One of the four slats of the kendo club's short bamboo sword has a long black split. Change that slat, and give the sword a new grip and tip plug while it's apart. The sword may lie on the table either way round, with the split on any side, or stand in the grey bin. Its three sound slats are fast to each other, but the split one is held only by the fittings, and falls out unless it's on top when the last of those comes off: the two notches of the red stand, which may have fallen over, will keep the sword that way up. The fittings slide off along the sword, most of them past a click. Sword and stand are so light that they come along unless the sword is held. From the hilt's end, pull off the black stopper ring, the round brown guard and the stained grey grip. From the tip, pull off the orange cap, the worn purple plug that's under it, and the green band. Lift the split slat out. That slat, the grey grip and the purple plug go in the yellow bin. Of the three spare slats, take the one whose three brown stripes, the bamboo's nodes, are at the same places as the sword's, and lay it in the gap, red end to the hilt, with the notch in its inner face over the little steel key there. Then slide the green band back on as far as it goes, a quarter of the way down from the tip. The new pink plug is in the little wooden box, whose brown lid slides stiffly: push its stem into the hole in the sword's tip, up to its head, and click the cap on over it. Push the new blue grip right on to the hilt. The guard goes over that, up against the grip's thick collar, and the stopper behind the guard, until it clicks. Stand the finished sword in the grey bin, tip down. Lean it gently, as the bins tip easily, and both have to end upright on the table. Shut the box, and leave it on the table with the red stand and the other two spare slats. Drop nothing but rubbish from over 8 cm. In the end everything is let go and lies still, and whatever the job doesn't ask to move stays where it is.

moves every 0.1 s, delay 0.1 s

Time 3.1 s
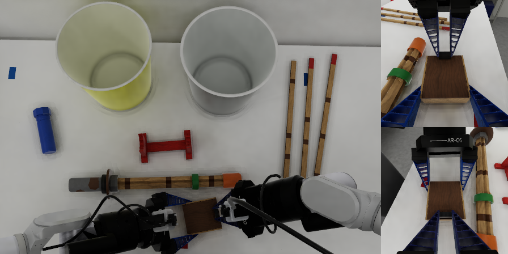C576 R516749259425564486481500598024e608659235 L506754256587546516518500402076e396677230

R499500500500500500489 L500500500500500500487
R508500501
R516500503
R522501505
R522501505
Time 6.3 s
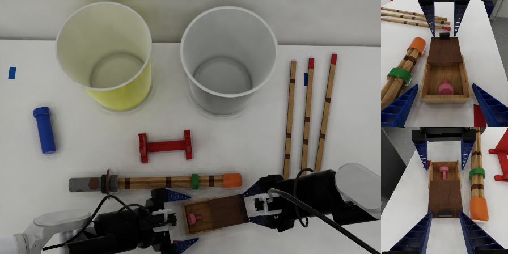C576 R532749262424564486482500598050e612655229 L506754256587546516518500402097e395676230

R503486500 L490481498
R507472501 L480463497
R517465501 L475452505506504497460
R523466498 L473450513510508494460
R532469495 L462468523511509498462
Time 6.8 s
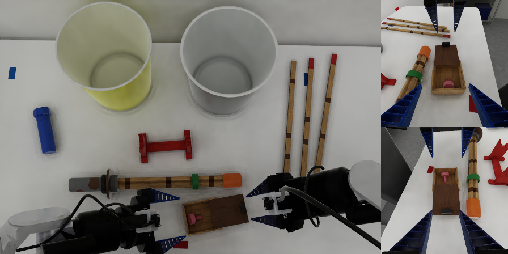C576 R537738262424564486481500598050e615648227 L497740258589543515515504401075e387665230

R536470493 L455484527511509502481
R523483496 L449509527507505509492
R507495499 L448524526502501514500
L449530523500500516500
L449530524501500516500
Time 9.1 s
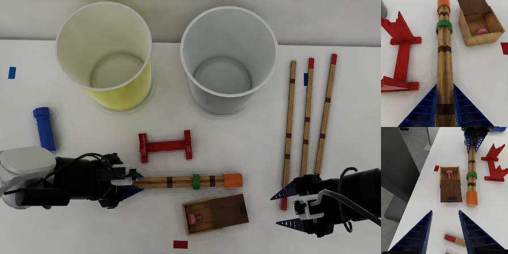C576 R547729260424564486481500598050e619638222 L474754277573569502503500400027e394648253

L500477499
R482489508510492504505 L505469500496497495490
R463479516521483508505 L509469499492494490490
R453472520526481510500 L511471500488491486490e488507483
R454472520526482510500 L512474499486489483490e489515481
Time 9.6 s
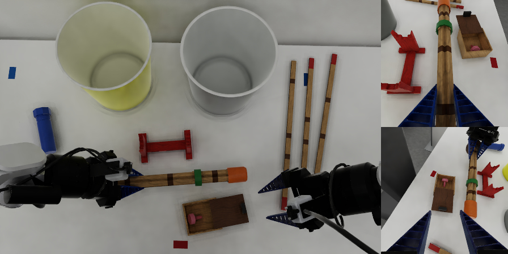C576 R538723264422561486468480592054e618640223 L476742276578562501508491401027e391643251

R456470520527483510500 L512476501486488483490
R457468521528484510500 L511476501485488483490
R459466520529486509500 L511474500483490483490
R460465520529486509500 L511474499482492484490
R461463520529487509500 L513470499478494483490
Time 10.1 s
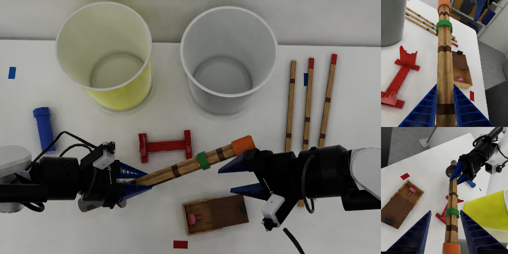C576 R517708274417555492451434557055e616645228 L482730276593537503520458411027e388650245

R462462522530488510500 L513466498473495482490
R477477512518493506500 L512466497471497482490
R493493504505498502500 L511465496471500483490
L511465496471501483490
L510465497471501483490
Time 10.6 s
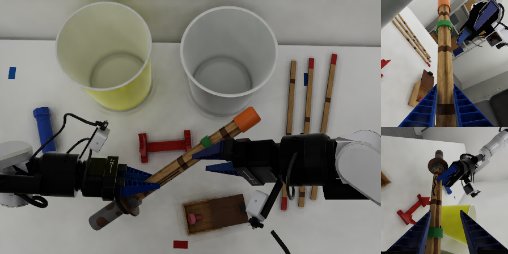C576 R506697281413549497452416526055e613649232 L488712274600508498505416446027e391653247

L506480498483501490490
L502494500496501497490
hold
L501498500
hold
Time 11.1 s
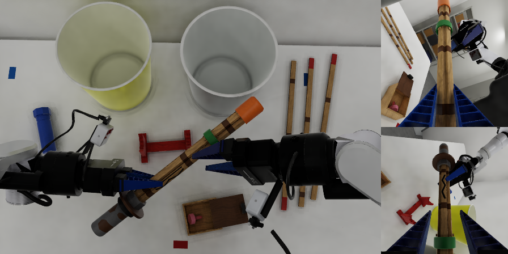C576 R506697281413548497453416526055e613649232 L490706273600496496495407464027e393655249

L501498499
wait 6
R490506499
R482511499502500501500
R481511497
R485509497501499501500
R489506498
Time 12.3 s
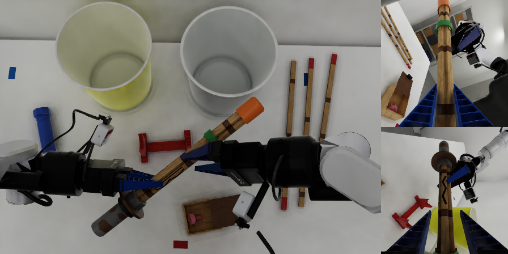C576 R500700281412547498454415525055e611653234 L490706273600496496495407464027e393655249

R491506500501499501500
R492505500
R494505499
R495504500
R495504500
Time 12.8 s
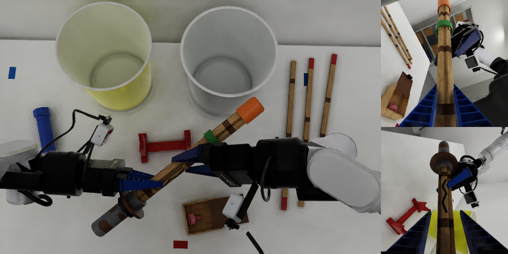C576 R496702281411546497454414523055e609656236 L490706273600496496495407464027e393655249

R494503500
R494504499
R497503499
R499502500500500500460
R500501500501500500460
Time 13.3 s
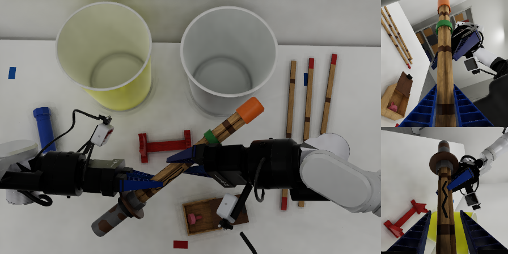C576 R493704281411546497454414523048e607657237 L490706273600496496495407464027e393655249

R500500500501500500471
R500500500500500500485
R500500500500500500485
R500500500500500500485
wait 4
L500500501500500500534
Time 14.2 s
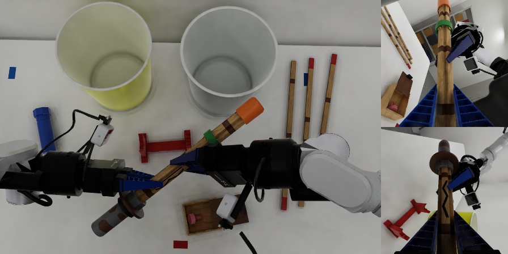C576 R493704281411546498454414523028e607657237 L490706273600496496495407464027e393655249

L500500501500500500534
L500501501500500501525
L499502500500500501507
L499502500
L499502500
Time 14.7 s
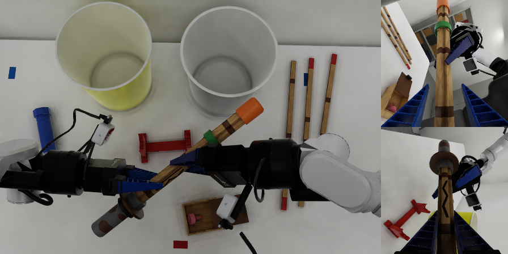C576 R493704280411546497454414523028e607658237 L490705273600496496494407464059e393655249

hold
L479502499
L458502500
L457506508487494501510
L467506513475489500510
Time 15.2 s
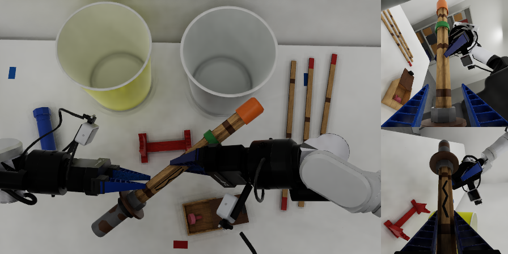C576 R493704280411546497454414523028e607657237 L480705274600496497495406467062e391654247

R500500501492505499490 L475506513470488499506
R501501502484511498490 L478507514468488500500
R501502501482512497490 L480506514468487499500
R500502499482511497490 L480505513468487499500e487492483
R500502500482511498490 L477504509472483500500e481484475
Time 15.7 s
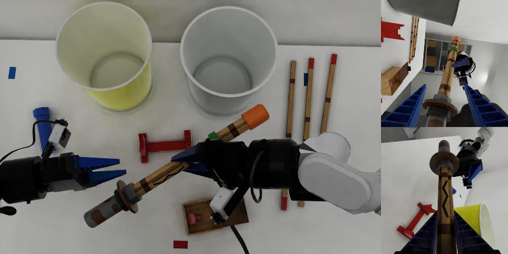C576 R494704282412548500458423548028e608654239 L468708282598501521496403522069e386650241

R501502501481512498490 L474500508478478502500
R501502501481512497490 L478495495498477504500
R500501501482511497490 L483489484517478508500
R501502500482511497490 L488489479523481510500
R501503501482512497490 L491489481525483510500
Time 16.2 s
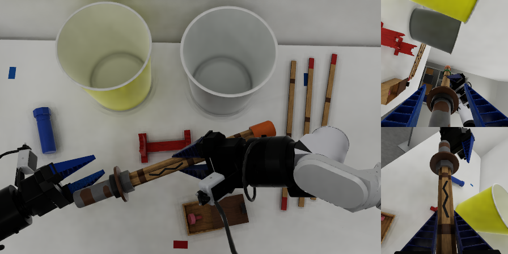C576 R494705283414551502471448580028e607648243 L456707282582508556494403523069e377643227

R501502501482512498490 L509491501518488506500
R501501501482511498490 L526496519509493502500
R501502502481512497490 L529495525505497500500
R501503502481512497490 L523497521
R501503501481512497490 L512497512
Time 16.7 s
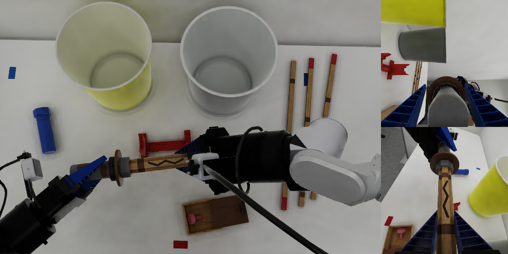C576 R494705284417555503490480597028e606644246 L463704286572500569500400500069e378649223

R501503501481512498490 L505497504
R500501501490506499490
hold
hold
R500502498
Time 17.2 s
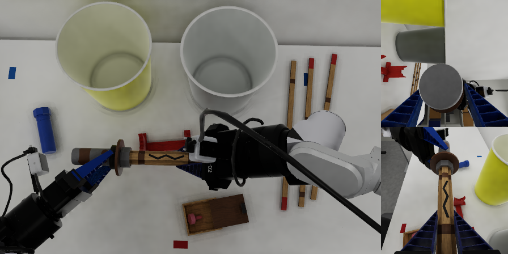C576 R495706284418557502503500600028e605643248 L465704287572499569500400499069e378650225

R500502498
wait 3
L501502499
L502503497499500499500
L501503497499500499466
L499503498500500500466
L499502499500500500478
L500501499500500500489
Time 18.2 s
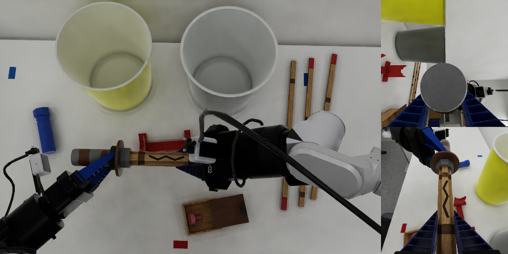C576 R495706284418557502502500600028e604643248 L466704287572499569499400499048e378651225

L500501499499500500489
L499501499499500500489
L494500499
L489500499
L477501500
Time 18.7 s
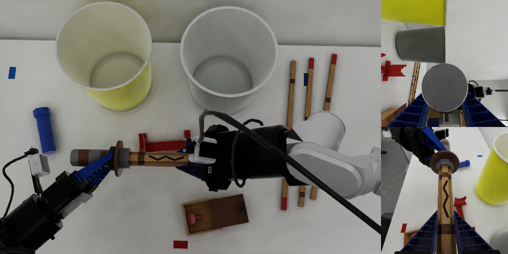C576 R495706284418557502502500600028e604643248 L464704287572499569499400500048e378650224

L467502501
L464502501
L468502500
L473502500
L484502501
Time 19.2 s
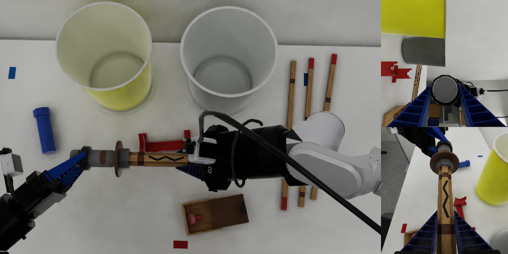C576 R495706284418557502502500600028e604643248 L450704287572499569498400500048e377645223

L487501501
L487501500
L486501500
L488501500
L490501500
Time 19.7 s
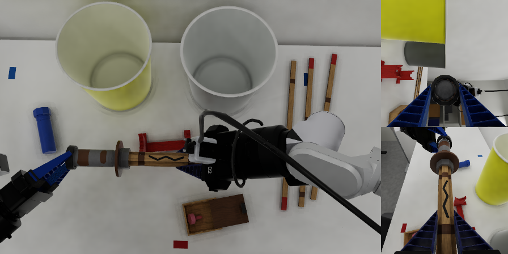C576 R495706284418557502502500600028e604643248 L444704287572499569499400500048e376644223

L492501500
L493501500
L493501500
L493501499
L494501499
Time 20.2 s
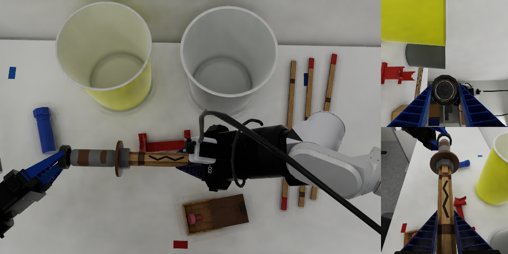C576 R495706284418557502502500600028e604643248 L440704288572499569499400500048e376643222

L496501500e499502495
L498501500e499502495
hold
hold
hold
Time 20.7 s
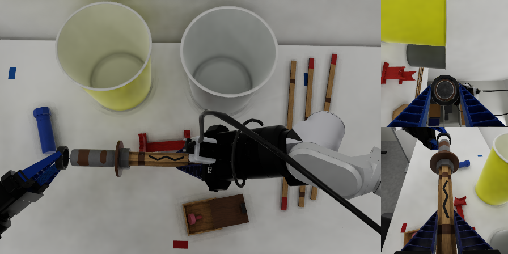C576 R495706284418557502502500600028e604643248 L439705287572499569499400500047e376644221

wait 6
L494500500
L488500500
L484509496507503510490
L484519492513507519490
L484525490516509524490
L485526490517509526490
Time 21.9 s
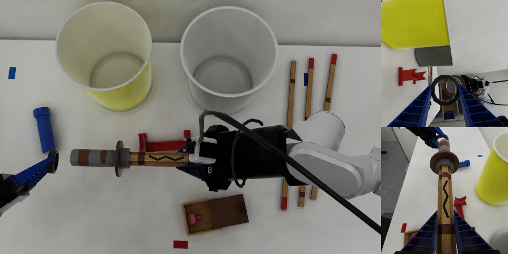C576 R495706284418557502502500600028e604643248 L432710285576504564517402487047e376644221

L485527490517509527490
L485528490517510528490
L483528490516510529490
L480527492514509529490
L477527492511508530490
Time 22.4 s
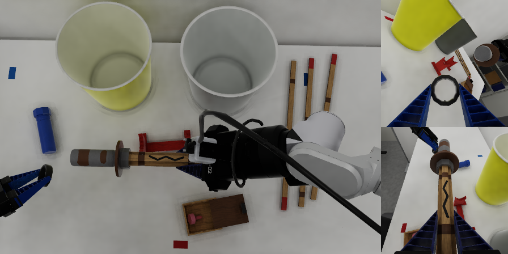C576 R495706284418557502502500600028e604643248 L424724280580526554555431453047e376643221

L476528491510508531490e496483490
L475528491508507532490e496482488
L473528492506505532490
L474530491505504531490
L476534491505504530490
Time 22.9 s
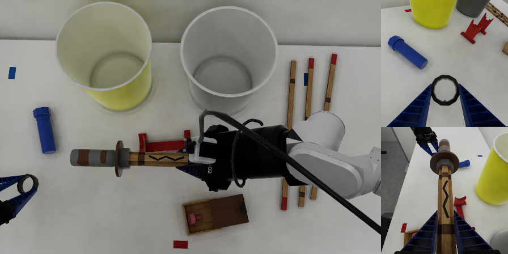C576 R495706284418557502502500600028e604643248 L409740276560560553575481436047e374635217

L488537493502503517490
L498538496500501505490
L500530500
L499520500
L500509500500500500523
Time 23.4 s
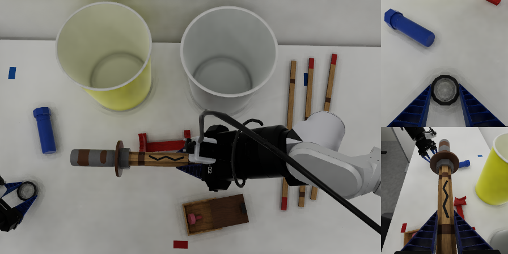C576 R495706284418557502502500600028e604643248 L404757274548570553575500434047e375642216

L502502500500500499523
L502500500500500499516
hold
hold
L502500500
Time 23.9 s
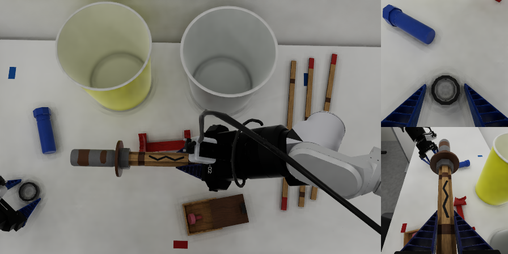C576 R495706284418557502502500600028e604643248 L403758274548570553575499434068e375644216

hold
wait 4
L500486500
L500472500
L510468501498494490526
L523471500495488480526
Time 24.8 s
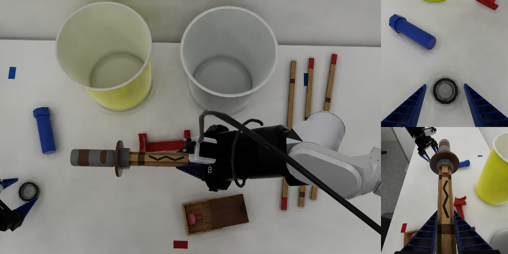C576 R495706284418557502502500600028e604643248 L404751275549568554576497435074e374639215

L529476498493485474515
L529477499492483472500
L530479499492483471500
L531478498492483471500
L533477498492485471500
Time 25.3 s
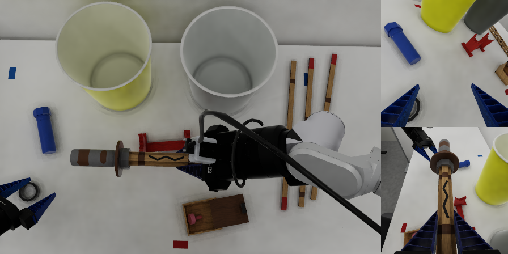C576 R495706284418557502502500600028e604643248 L419738275561549562578451462093e374637215

L535474499492486470500
L538469500491488469500
L541466500491491468500
L544461501492495467500
L546457502492497467500
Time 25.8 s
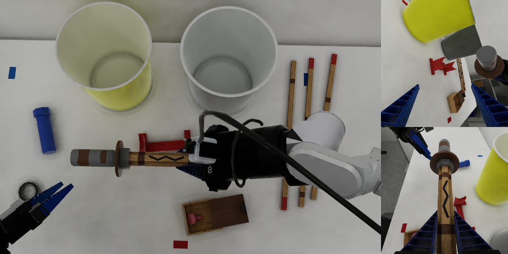C576 R495706284418557502502500600028e604643248 L438722275568524569544411489093e374641213

L547457506494499469500e502514497
L548459508494499471500e504520497
L542474518497499482500
L537488527499500492500
L528494527
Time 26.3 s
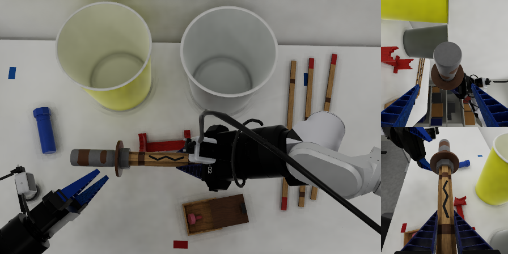C576 R495706284418557502502500600028e604643248 L461706279572501570501400500093e376650214

L522496522
L511498512
L504498504
hold
hold
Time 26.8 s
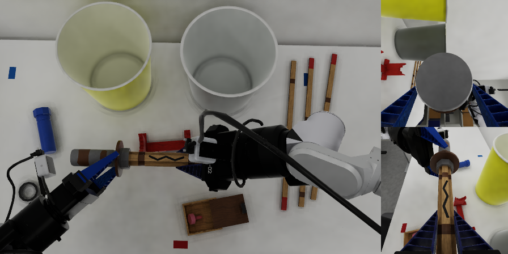C576 R495706284418557502502500600028e604643248 L468705286572500569500400500093e378655217

L500499500500500500467
L500499500500500500467
L500500501500500500479
L499500501500500501488
L499500500500500501488
